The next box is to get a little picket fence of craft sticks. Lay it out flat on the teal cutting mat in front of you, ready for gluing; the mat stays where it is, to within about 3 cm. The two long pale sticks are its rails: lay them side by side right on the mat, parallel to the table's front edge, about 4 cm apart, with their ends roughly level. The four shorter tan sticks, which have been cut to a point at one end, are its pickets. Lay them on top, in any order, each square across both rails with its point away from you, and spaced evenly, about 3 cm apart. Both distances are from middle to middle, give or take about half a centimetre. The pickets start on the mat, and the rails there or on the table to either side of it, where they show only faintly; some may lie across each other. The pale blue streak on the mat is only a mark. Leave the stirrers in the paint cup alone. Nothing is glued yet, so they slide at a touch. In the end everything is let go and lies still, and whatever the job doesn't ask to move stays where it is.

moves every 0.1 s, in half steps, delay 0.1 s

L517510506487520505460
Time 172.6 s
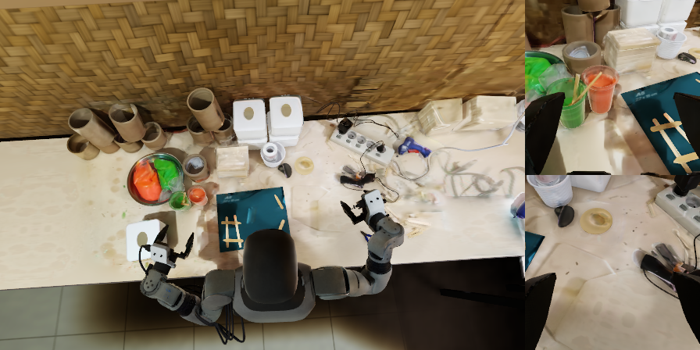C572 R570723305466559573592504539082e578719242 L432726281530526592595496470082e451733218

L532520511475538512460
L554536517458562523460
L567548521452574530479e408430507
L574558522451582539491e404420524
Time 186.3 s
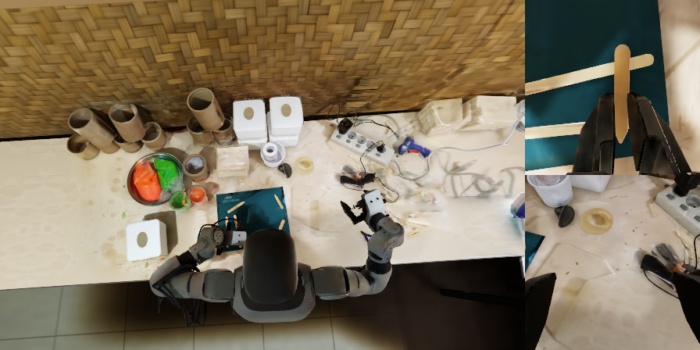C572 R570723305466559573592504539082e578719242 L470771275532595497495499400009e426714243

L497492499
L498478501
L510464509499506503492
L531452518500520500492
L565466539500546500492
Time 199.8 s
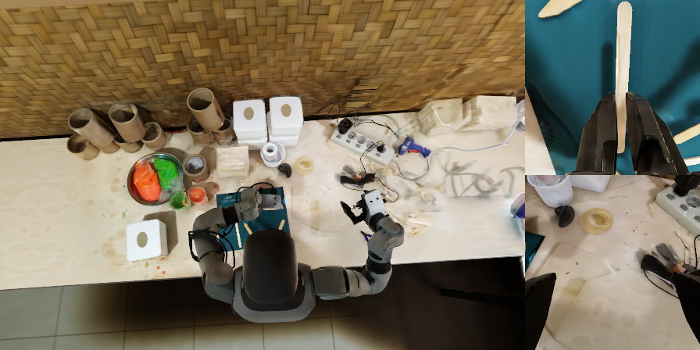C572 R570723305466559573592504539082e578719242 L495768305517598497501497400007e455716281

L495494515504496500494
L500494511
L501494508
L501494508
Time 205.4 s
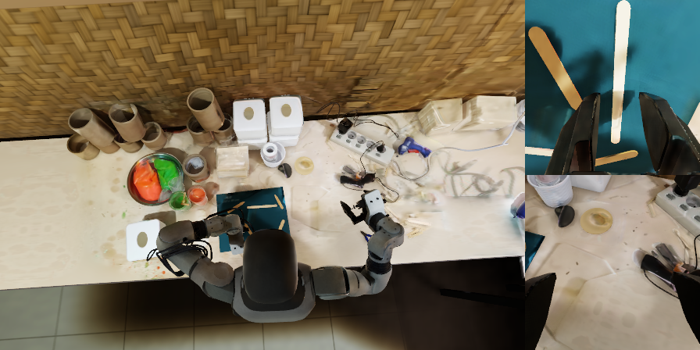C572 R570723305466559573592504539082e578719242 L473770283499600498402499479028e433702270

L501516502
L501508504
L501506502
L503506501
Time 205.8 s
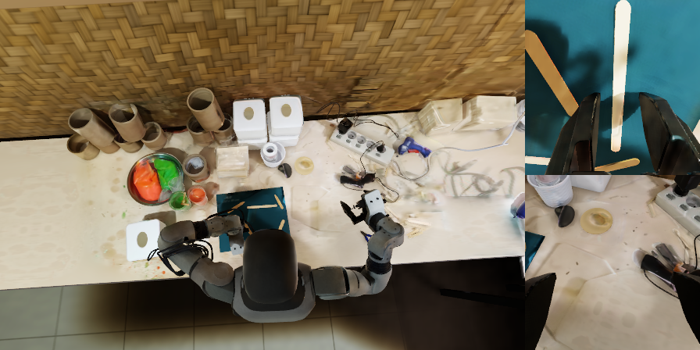C572 R570723305466559573592504539082e578719242 L473772283499600498402499480028e433703271

L503504501
L503504501502500499472
L503504501502500499472
L502506499500500500483
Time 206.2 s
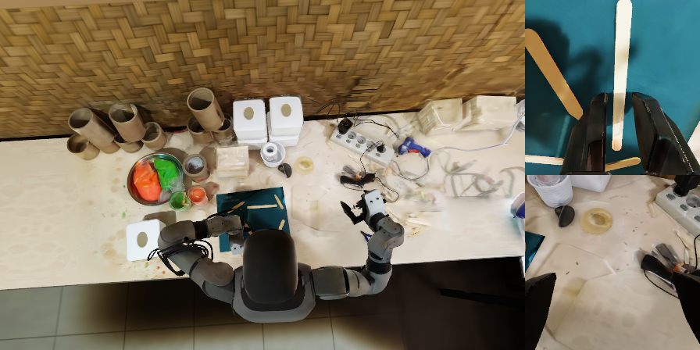C572 R570723305466559573592504539082e578719242 L473772284499600499402499480007e433703271

L502506499500500500494
L501506497500500500494
L504504499500500500494
L504492499
L502480499
L510460513508514503494
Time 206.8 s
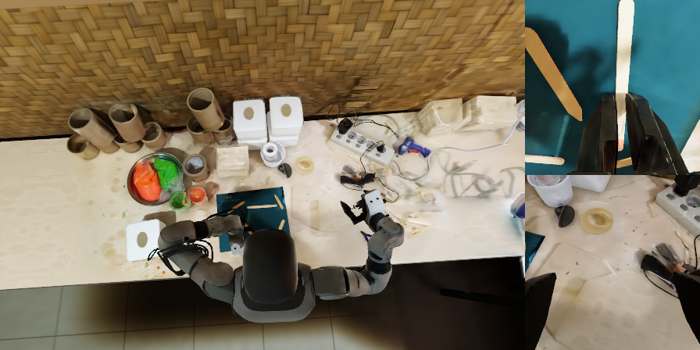C572 R570723305466559573592504539082e578719242 L473771284499600499402499480007e433703271

L518444529516530507494
L532446552526560507494
L539454564533582508494
L544470566535596506494
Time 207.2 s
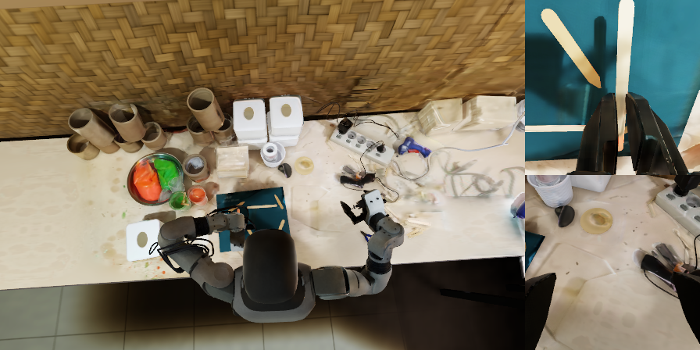C572 R570723305466559573592504539082e578719242 L477762291497599513400496508007e435699274

L544480560529600501494e526494528
L542490546515602500494e530496527
L544492539509604501494
L544498523498602505494
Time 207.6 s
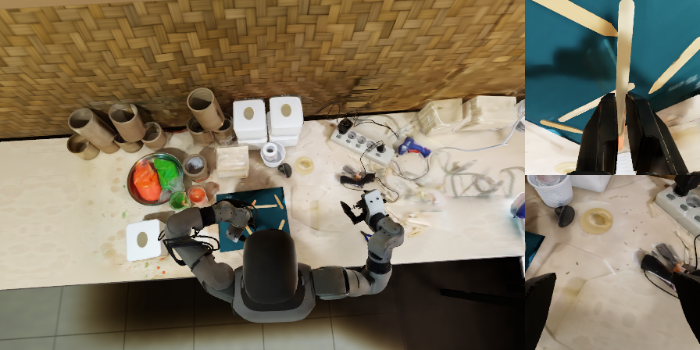C572 R570723305466559573592504539082e578719242 L486760298511597521423495563007e442697280

L540504514492600512494
L538514498484594524494
L534522493482590531494
L522536491487568531494
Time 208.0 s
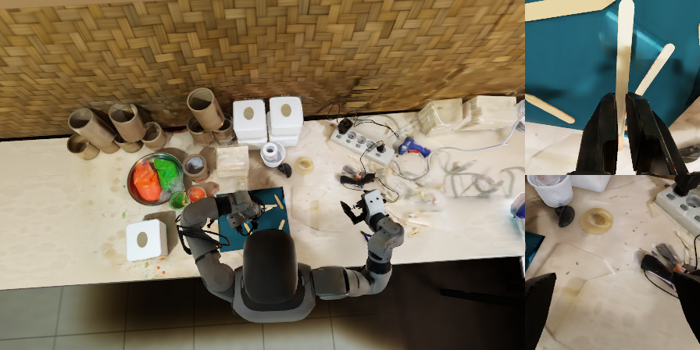C572 R570723305466559573592504539082e578719242 L495763295511599503474500596007e454697286

L510544498494548528494
L501528504500524515494
L500510511503510507494
L497498514
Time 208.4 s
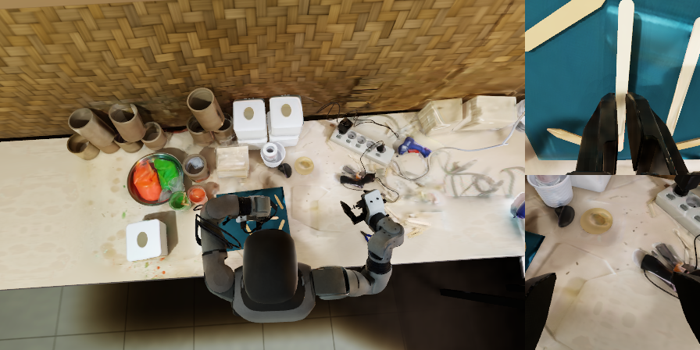C572 R570723305466559573592504539082e578719242 L496769294500600497494503600007e464698289

L502496510
L504494509
L504494509
L503496507
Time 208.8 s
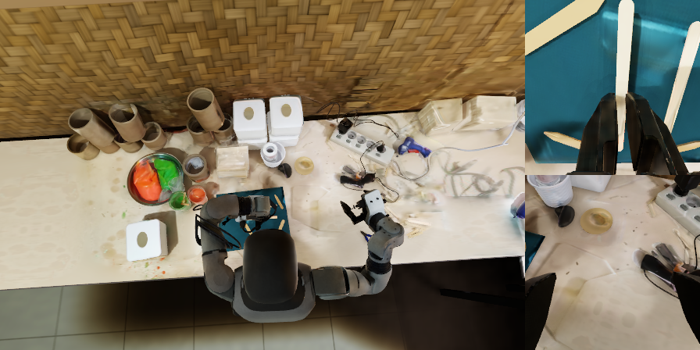C572 R570723305466559573592504539082e578719242 L496768295500600498494502600007e464698289

L504498505
L503498503
hold
hold
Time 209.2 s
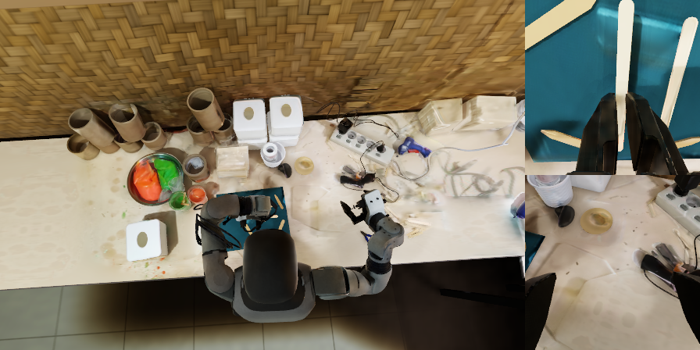C572 R570723305466559573592504539082e578719242 L496768295500600499494501600007e465698289

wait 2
L505508502
L511516506500498500494
L509518505
L501516502
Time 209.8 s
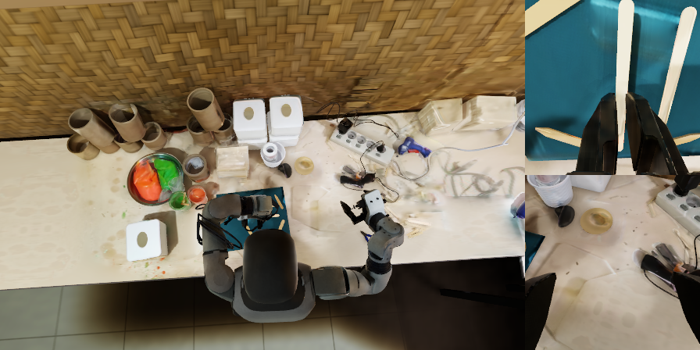C572 R570723305466559573592504539082e578719242 L498769296500600500494500600007e466698289

L496510500e505488502
L497508497e505488502
L497506493
L497506493
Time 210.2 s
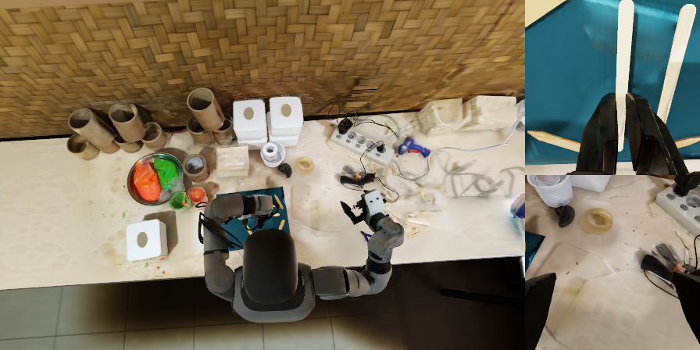C572 R570723305466559573592504539082e578719242 L498771297500600500494500600007e467697290

L498504494
L499504496
L499502496500500500514
L499502498500500500512
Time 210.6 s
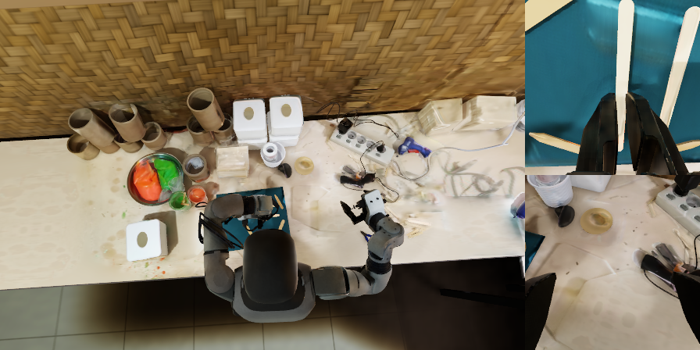C572 R570723305466559573592504539082e578719242 L498771296500600500494500600008e467697290

L499502496499500498509
hold
hold
hold
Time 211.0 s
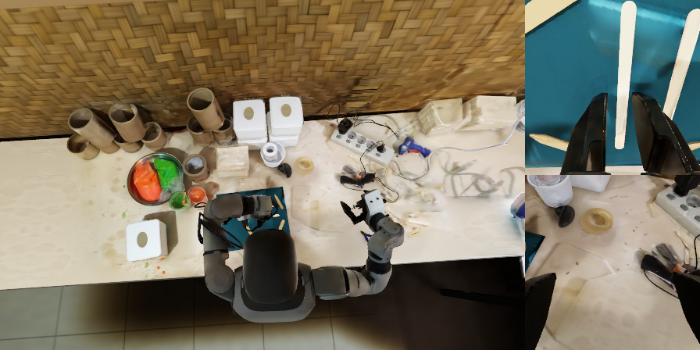C572 R570723305466559573592504539082e578719242 L498771296500600499493501600018e467697290

L501494502
L501490502
L501482502
L501474502e504470500
L474462510500484500512e480462499
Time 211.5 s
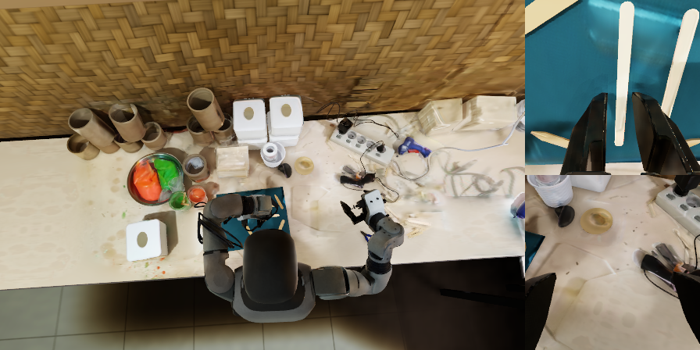C572 R570723305466559573592504539082e578719242 L498769296500600500494500600018e465695289

L444458521498468501512
L398472535498442501507
L373484544498428501500
L385506542500436500500
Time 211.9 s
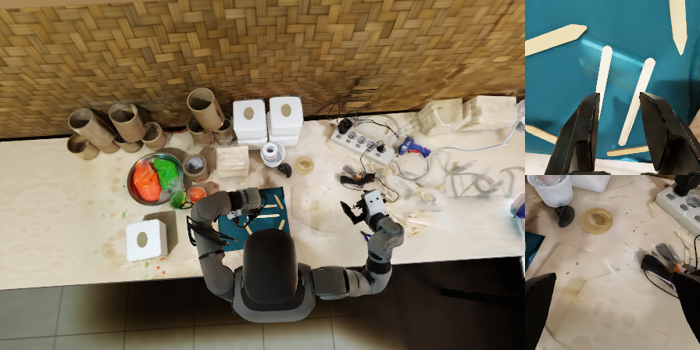C572 R570723305466559573592504539082e578719242 L482763302500600500464500593029e457691288

L413524531498452501500
L459520516500476500500
L477508513503488501500
L494500507
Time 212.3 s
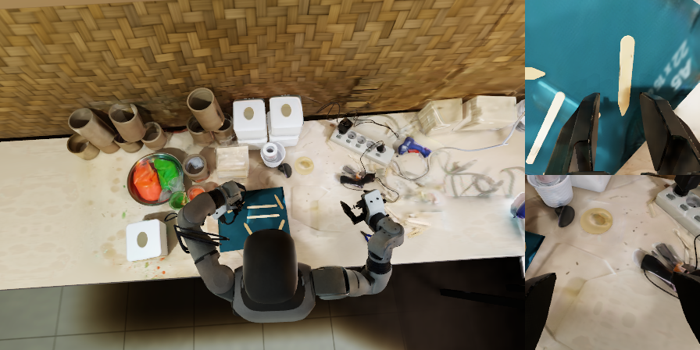C572 R570723305466559573592504539082e578719242 L472766306501600499446501584029e449692285

L495500504
L496500501
L496500501
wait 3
L497512503
L497524503
L498530505
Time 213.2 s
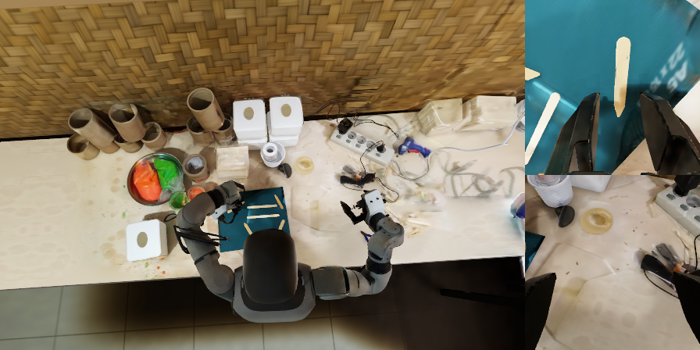C572 R570723305466559573592504539082e578719242 L471768306500600499445501583029e449693285

L501526504
L501522504
L501518502
L501510502
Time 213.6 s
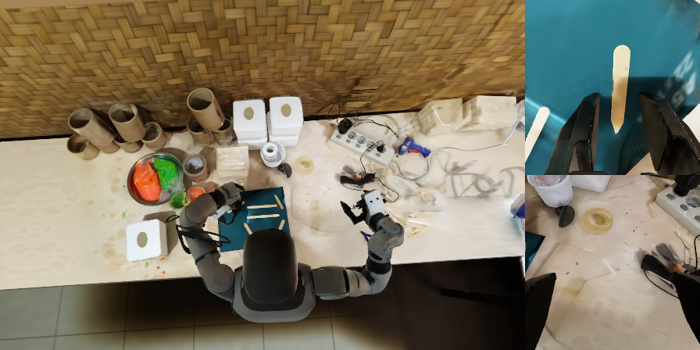C572 R570723305466559573592504539082e578719242 L471771306500600499444501583029e450695285

L503508501
L502508499
L502508499
L502508499501502502471
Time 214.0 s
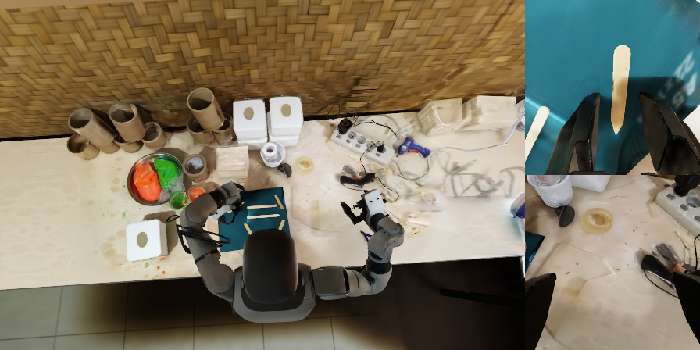C572 R570723305466559573592504539082e578719242 L471772306500600498444502583029e450695286

L502508499501502502471
L504508494497502499484
L505508491497502499492
L505508491497502499492
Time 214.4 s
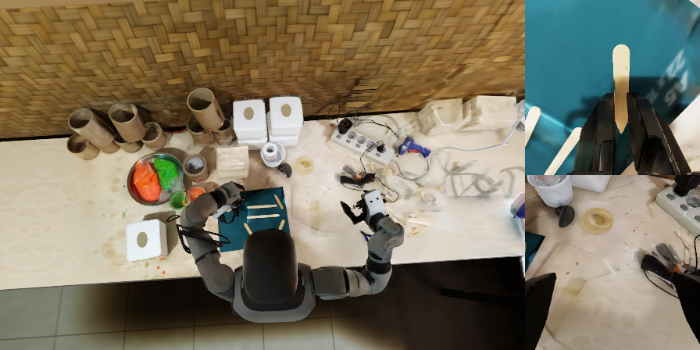C572 R570723305466559573592504539082e578719242 L471772308499600501444499583009e450695286

L505508491497502499492
L505494491
L505480491
L513464490497488499492
L523452493497474499492
L543458489499454498492
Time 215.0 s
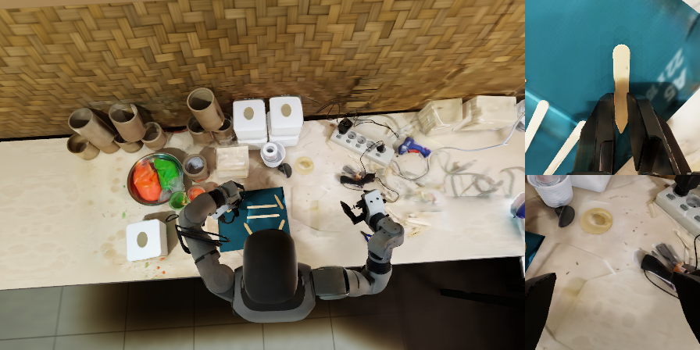C572 R570723305466559573592504539082e578719242 L472767307499600500440500580009e450694286

L551466488499440498492
L568476486499426496492
L572484482496418495492
L581498481495406493492
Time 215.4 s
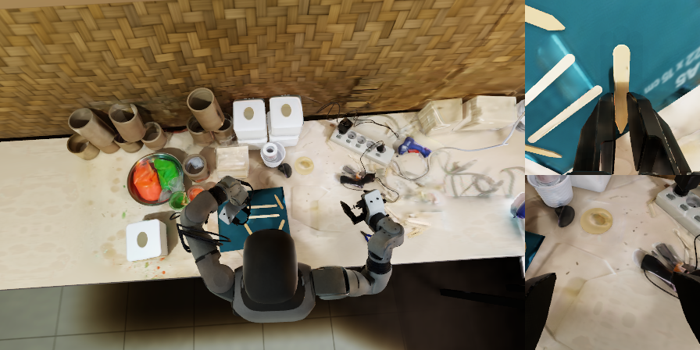C572 R570723305466559573592504539082e578719242 L479763306498600501417498556009e451694286

L580510479496398495492
L568524481497414497492
L550532486497434499492
L528520495499466498492
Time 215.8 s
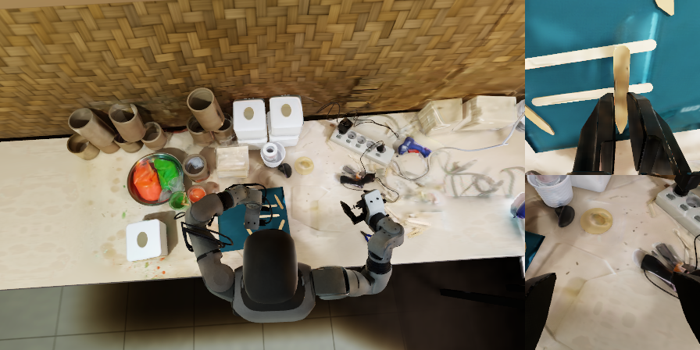C572 R570723305466559573592504539082e578719242 L492767303499600499400499502009e454698287

L517506500501484497492e504518499
L509496501e497510499
L509496501
L505494502
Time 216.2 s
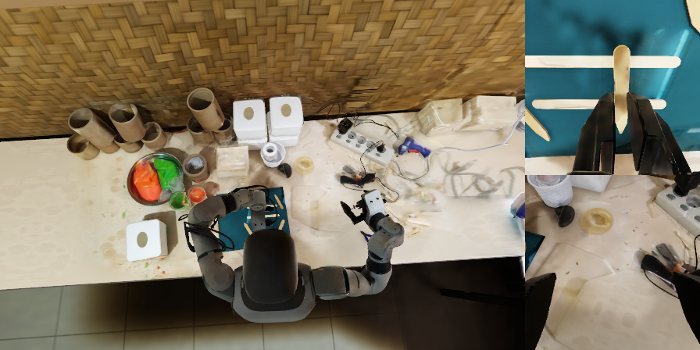C572 R570723305466559573592504539082e578719242 L493768303499600499400499494009e455701287

L504496500
L504496500
L504498500
hold
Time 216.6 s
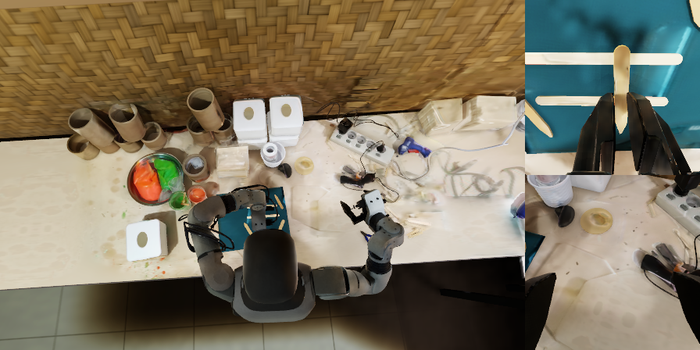C572 R570723305466559573592504539082e578719242 L494768303500600499400500494009e455701287

hold
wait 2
L501508497
L500514496
L500514496
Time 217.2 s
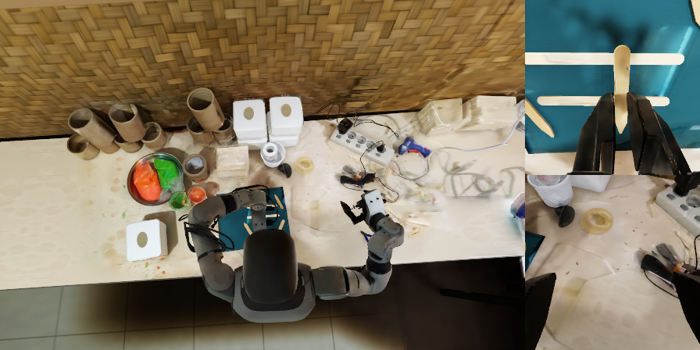C572 R570723305466559573592504539082e578719242 L494768303500600499400500495009e455701287

L497512499
L497508499
L497506499
L498504501
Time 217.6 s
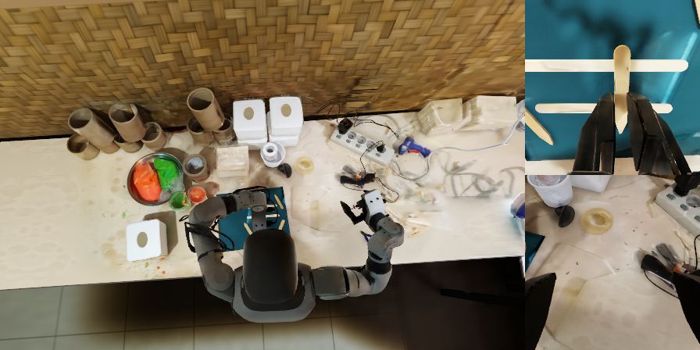C572 R570723305466559573592504539082e578719242 L494770302500600499400500495009e455702287

hold
L497502499498502501514
L497502499498502501512
L499502498498500501509
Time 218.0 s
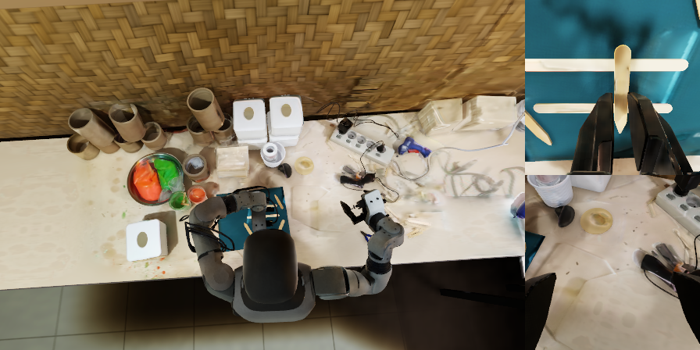C572 R570723305466559573592504539082e578719242 L494770302499600499400499496019e455702287

hold
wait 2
L500494500
L500490500
L500482500
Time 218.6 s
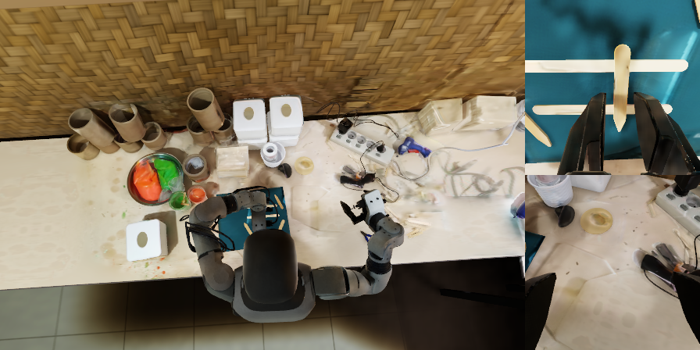C572 R570723305466559573592504539082e578719242 L494770302499600499400499495020e455702287

L501474502
L493464481497484497510
L484460461490468497510
L468470425483442494506
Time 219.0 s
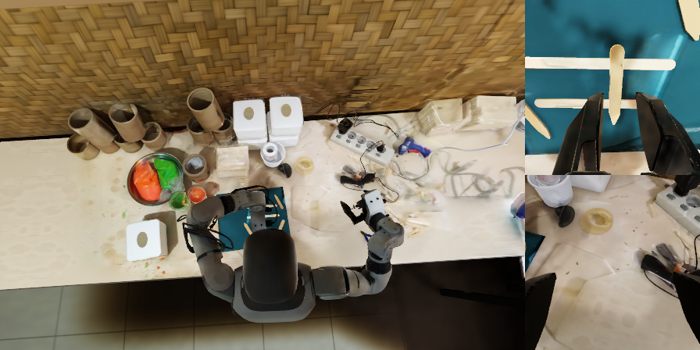C572 R570723305466559573592504539082e578719242 L491766300499600497401499487028e450700285

L463482398477426490500
L465502406479432491500
L479512427484450491500e452526457
L493510462493474494500e477522475
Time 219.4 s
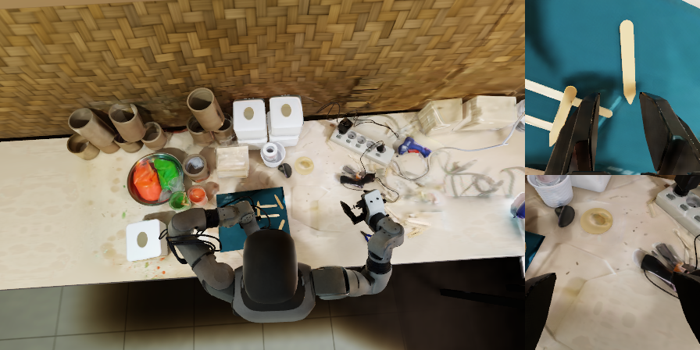C572 R570723305466559573592504539082e578719242 L485765285506599484413498450029e440700279

L498502490499488496500
L505494507
L501498504
hold
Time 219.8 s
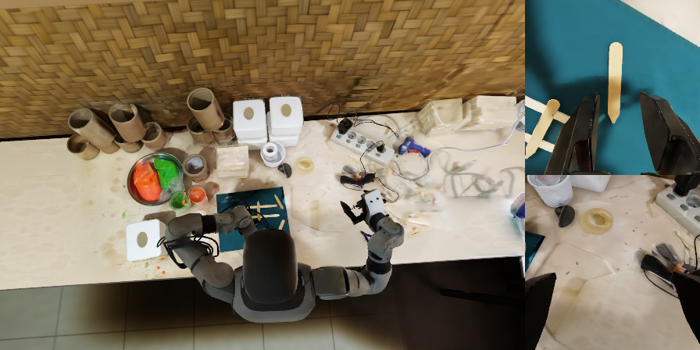C572 R570723305466559573592504539082e578719242 L484766283508598483416498445029e438703277

hold
L503510503
L504522505
L502530506
L496532501
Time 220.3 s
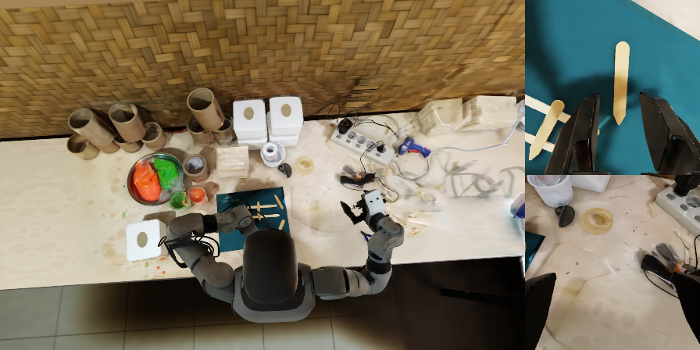C572 R570723305466559573592504539082e578719242 L485768284509598484416499446029e439704277

L496526500
L497520497
L499512496
L499508496
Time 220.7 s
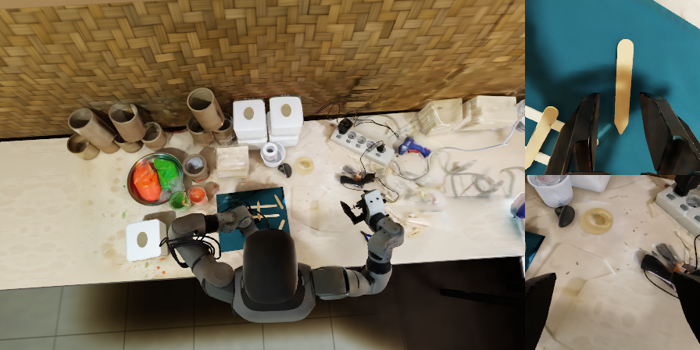C572 R570723305466559573592504539082e578719242 L485771284509598484416499445029e440705277

L499504496
L499504496
L499504496500500500471
L499504496500500500471
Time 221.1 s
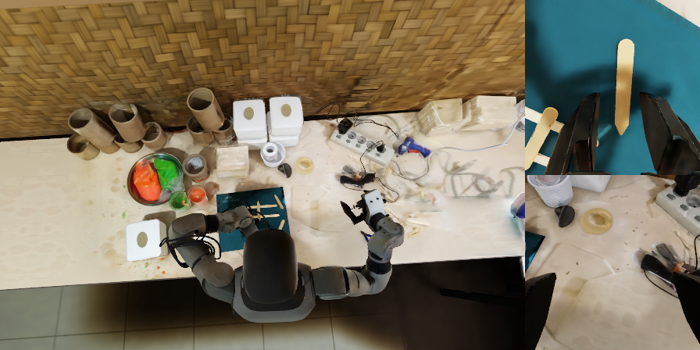C572 R570723305466559573592504539082e578719242 L485771284509598484416499446017e440706277

L499504496500500500483
L499504496500500500492
L499504496500500500492
L499504496500500500492
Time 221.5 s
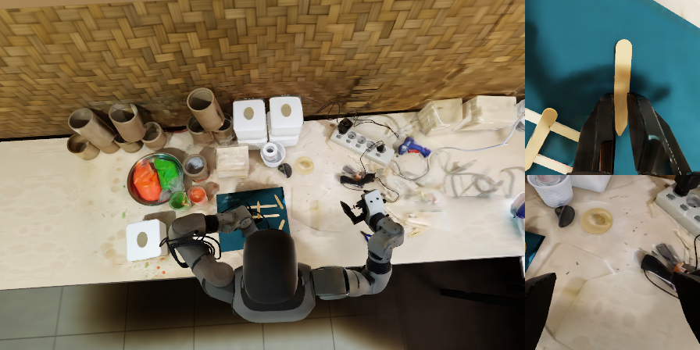C572 R570723305466559573592504539082e578719242 L485771284509598485416499446009e440705277

L499490496
L499478496
L500464511498510501492
L503456529500520500492
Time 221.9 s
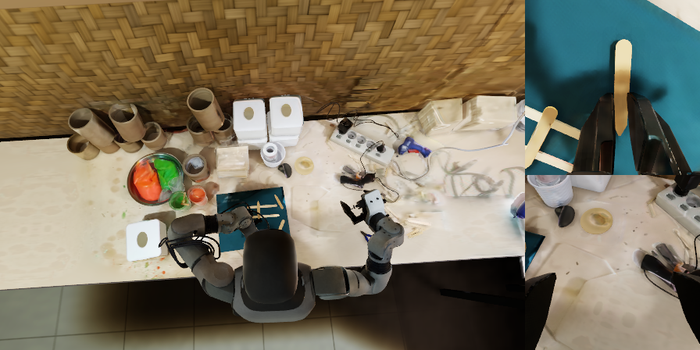C572 R570723305466559573592504539082e578719242 L485770284509598485415500447009e440705277

L506464552499538498492
L507476566497550499492
L508492574497558499492
L503500577498556501492
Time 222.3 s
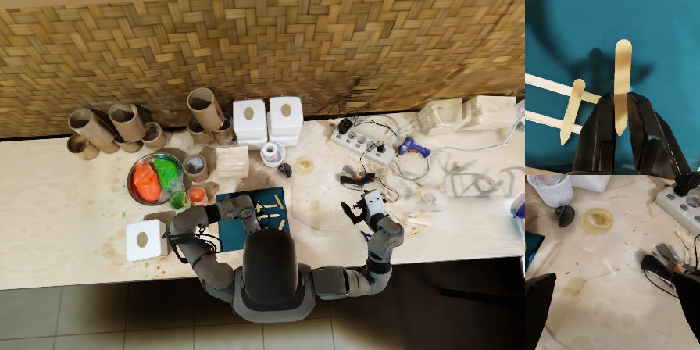C572 R570723305466559573592504539082e578719242 L487765294505598483404500472009e445702281

L498512559500542500492
L493520546501530502492
L491514525501514502492
L494506513
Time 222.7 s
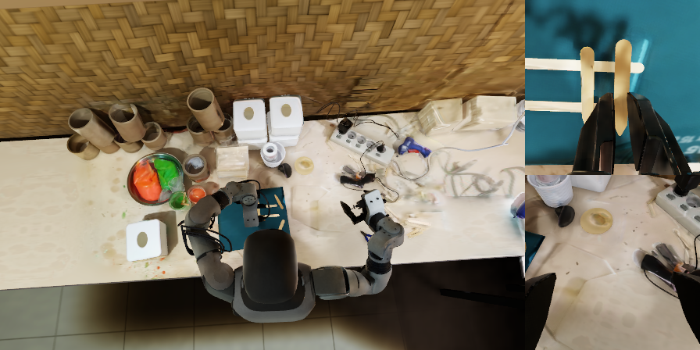C572 R570723305466559573592504539082e578719242 L487767302501598482400500492009e452703285

L493500505
hold
hold
hold
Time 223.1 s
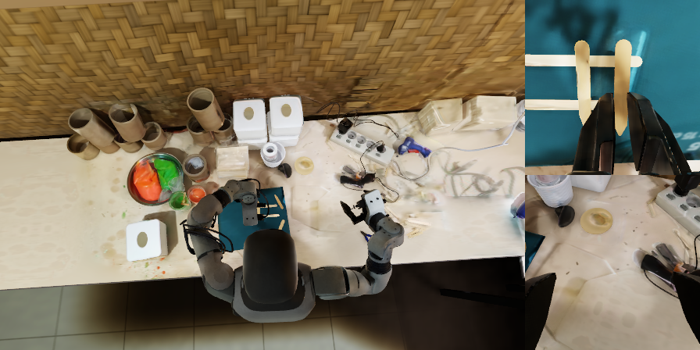C572 R570723305466559573592504539082e578719242 L486768302500598482400499494009e453704286

L501504502
L501510502
L501512502
L500510500
L500506500
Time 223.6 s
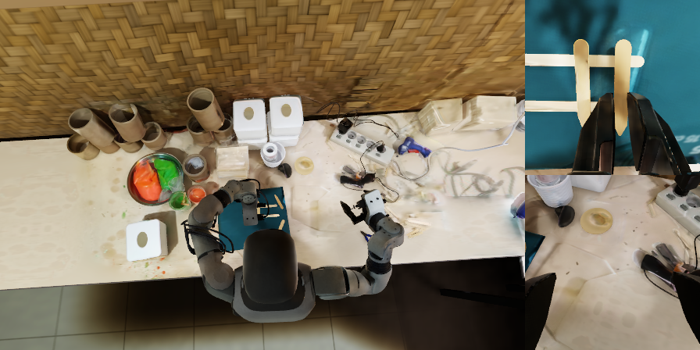C572 R570723305466559573592504539082e578719242 L486769303500598482400499493009e454704286

hold
hold
hold
L500500500500500500514
L500500500500500500512
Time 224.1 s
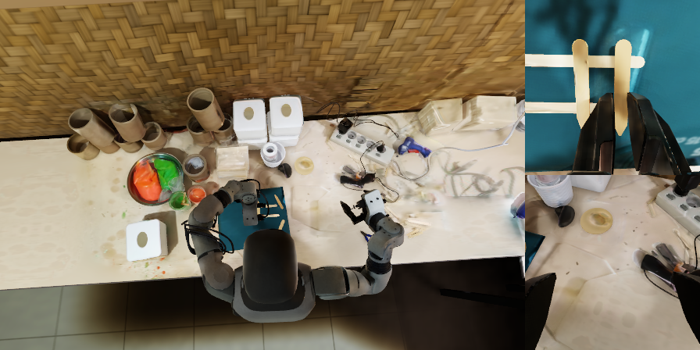C572 R570723305466559573592504539082e578719242 L486770303500598482400499493010e454705286

L500500500500500500509
hold
hold
hold
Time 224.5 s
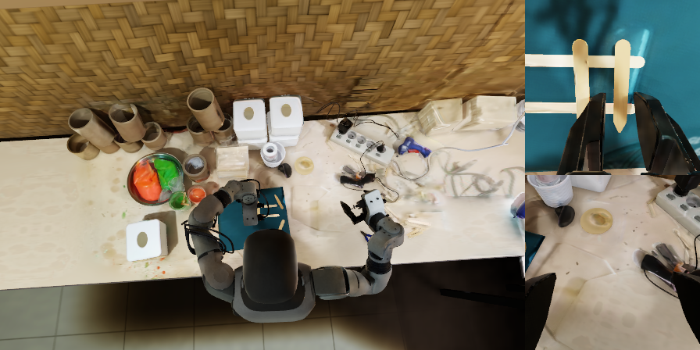C572 R570723305466559573592504539082e578719241 L486770303500598482400499493020e454704286

L500496500
L500490500
Re507490491 L500482500
Re507490491 L501474502
L491446499501494497540
L478422494503490497540
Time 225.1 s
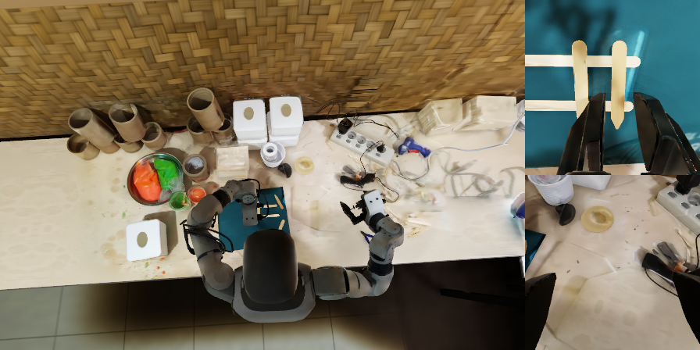C572 R570723305465559573592505540082e579717241 L485766303500598482400499493032e450701284

R486504503493476494460 L444404479506480498540
R470512506485450491460 L423402464506476498530
R447524508476418484460 L400408454506470500518
R436532506472400479479 L400418450507470497507
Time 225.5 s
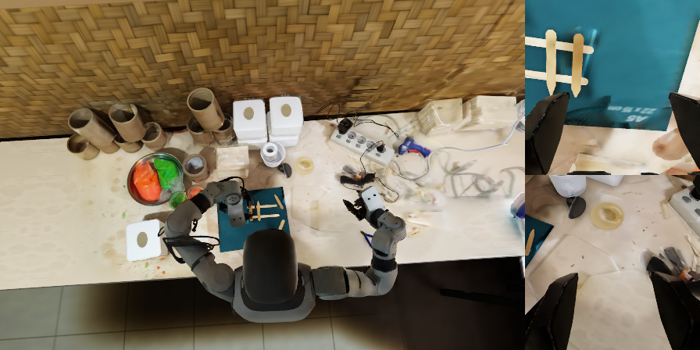C572 R566724306453566559580502560039e582711244 L470750299502599487403498476080e437692274

R429536507476392473491e518416566 L391428449508466499500
R431542504477392470500e502426581 L387434450509466501500
R435542500482400471500 L383438450507466501500
R441546498484408472500 L381442451507468501500
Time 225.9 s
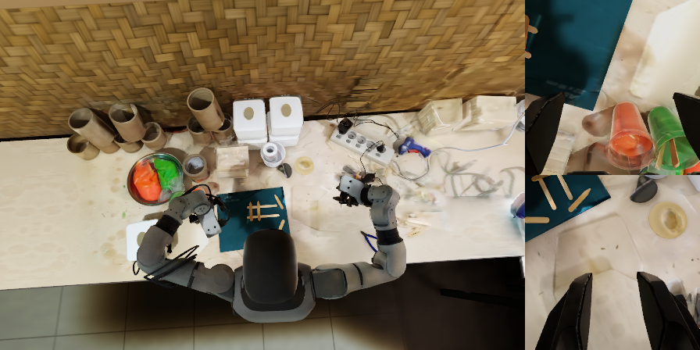C572 R555727309442579521534500594030e584700255 L451739292502600492410499456081e427685257

R450552494491410467500 L377446452507466501500
R450550494497406465500 L372448455508464503500
R444552495501400465500 L393460463508470503500
R440556496507396463500 L415468472506476504500
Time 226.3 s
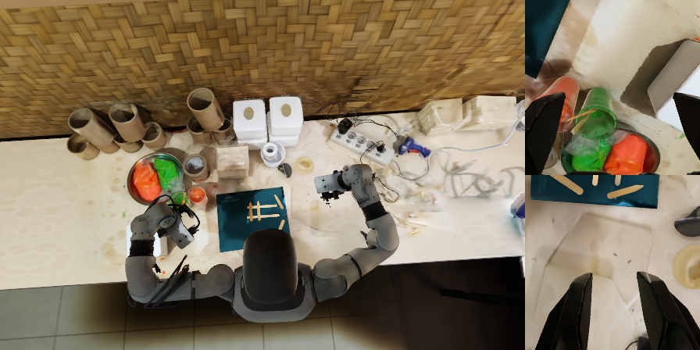C572 R542733310460591488468499595030e576694272 L426729283500600498424499435081e425682242

R441558498514394466500 L455482484503486501500
R442552502522394470500 L480490493502494499500
R440546507530392477500 L497498497
R436542513534392482500
